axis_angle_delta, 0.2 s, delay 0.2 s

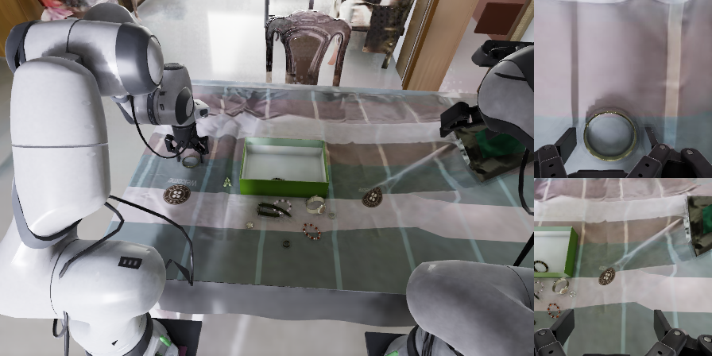R 344 -358 386, 48 2 -88, 2 -100 -2, 88. L 621 321 9, 0 -1 -100, -1 -100 1, 79. Camera -214 24 800, 70 2 -72, 6 -100 2

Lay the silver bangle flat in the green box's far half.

left position: 0.0 0.1 0.0; rotation: 0.52 -0.59 0.62 0.1; gripper: 3.9
